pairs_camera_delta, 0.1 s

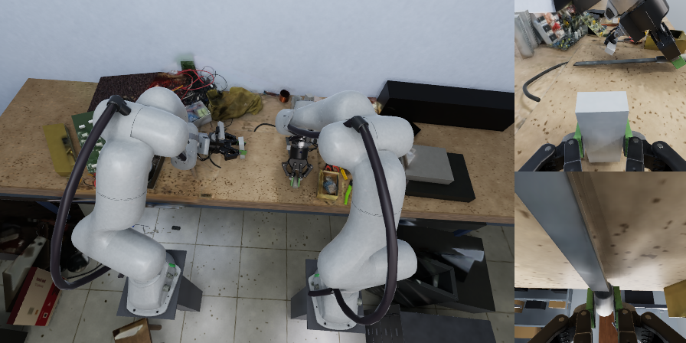R 163 49 1218, -8 95 31, 100 7 4, 23. L -61 -105 1260, 93 7 37, 14 85 -51, 42. Camera 1109, 2 -49 -87

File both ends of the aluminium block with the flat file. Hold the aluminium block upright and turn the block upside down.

R: position x=-4 y=+4 z=+10 rotation rx=+0.0 ry=+0.8 rz=+1.2 grip=-23 | L: position x=+1 y=+6 z=+2 rotation rx=+1.9 ry=+0.0 rz=+0.5 grip=-40
